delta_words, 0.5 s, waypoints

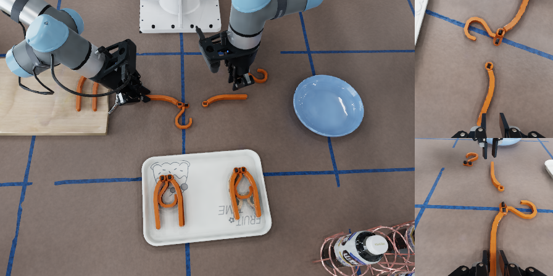R -130 794 493, 57 82 4, 7 0 -100, 23. L 115 751 515, 0 100 0, -39 0 92, 25. Camera 814, 5 91 42, 100 -6 0

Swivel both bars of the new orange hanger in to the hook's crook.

R right 0 tipaway 0 open 1 L left 49 down 34 near 20 cw 1 close 1
